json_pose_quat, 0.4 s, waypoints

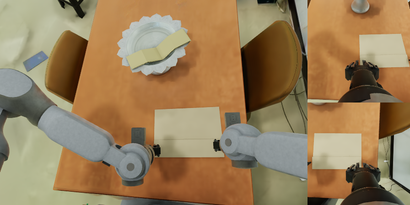R 305 -293 32, 14 1 -99, 5 -100 0, 19. L 289 -20 33, 31 2 -95, 5 -100 0, 20. Camera 159 -186 849, 36 20 -91, 8 -98 -18
{"right": {"position": [0.305, -0.293, 0.032], "rotation": [0.002, -0.997, -0.027, -0.071], "gripper": 0.019}, "left": {"position": [0.289, -0.020, 0.033], "rotation": [0.005, -0.988, -0.025, -0.155], "gripper": 0.020}}

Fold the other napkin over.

{"right": {"position": [0.301, -0.292, 0.026], "rotation": [0.002, -0.997, -0.027, -0.070], "gripper": 0.020}, "left": {"position": [0.285, -0.022, 0.026], "rotation": [0.006, -0.987, -0.030, -0.155]}}
